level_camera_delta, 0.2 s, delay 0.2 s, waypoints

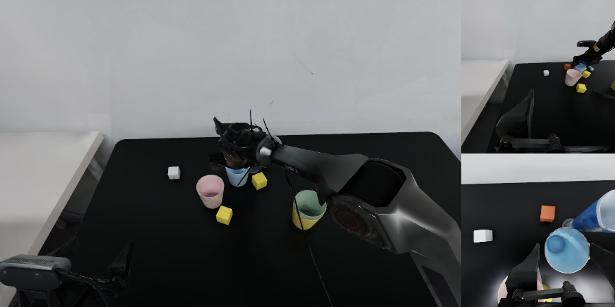R -2 542 431, 0 91 43, 100 0 0, 84. L -249 424 153, 9 35 93, 100 -2 -9, 100. Camera 629, -3 75 66, 100 4 0

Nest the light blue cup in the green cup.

R500473493500500502484 L500500500
